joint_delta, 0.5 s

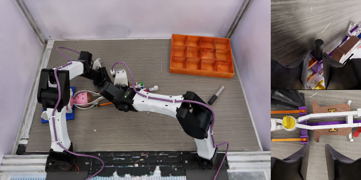R joints 61 113 84 -28 38 42, 296 66 99, 74 10 -66, 14 -99 1, 30. L joints -7 126 83 -32 40 -25, 396 133 21, 12 -67 -73, 17 -71 68, 25. Camera -162 -9 962, 49 1 -87, -1 -100 -2

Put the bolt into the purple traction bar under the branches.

R494494517467492498501 L509473504491518500501
